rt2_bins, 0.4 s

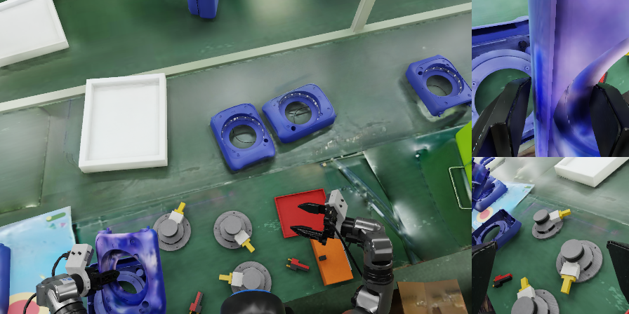R 291 -134 260, 34 91 -24, 79 -42 -45, 74. L 195 347 187, 31 -46 -83, -13 -89 44, 39. Camera 47 34 1167, 42 -2 -91, -6 -100 0

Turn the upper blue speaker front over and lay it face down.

0 127 154 138 156 126 157 26 150 95 141 104 100 120 255
